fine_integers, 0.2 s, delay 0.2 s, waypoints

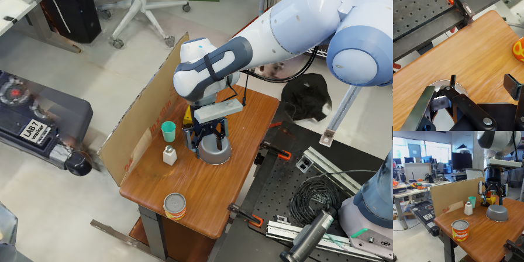R 487 52 98, -36 37 -86, 54 83 13, 76. Camera 233 574 1013, 29 -51 -81, -87 -50 0
48735,5214,9754,-7071,-25538,-3664,7636

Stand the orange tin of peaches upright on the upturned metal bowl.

48467,9619,10290,-6181,-26909,-2863,8087
